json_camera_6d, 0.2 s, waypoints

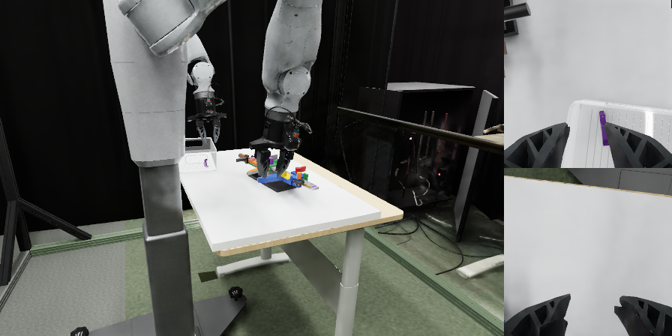R 51 13 874, -10 90 43, -88 12 -46, 40. L -162 -107 1270, 13 99 6, -95 14 -29, 27. Camera 422, 0 -95 -32
{"right": {"position": [0.051, 0.013, 0.874], "rotation": [0.459, 0.427, -0.779, -0.883, 0.118, -0.455], "gripper": 0.040}, "left": {"position": [-0.162, -0.107, 1.270], "rotation": [0.296, 0.020, -0.955, -0.947, 0.139, -0.291], "gripper": 0.027}}

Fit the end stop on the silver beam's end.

{"right": {"position": [0.050, 0.013, 0.874], "rotation": [0.459, 0.427, -0.780, -0.883, 0.118, -0.455], "gripper": 0.040}, "left": {"position": [-0.189, -0.092, 1.297], "rotation": [0.400, -0.015, -0.916, -0.906, 0.143, -0.398], "gripper": 0.026}}
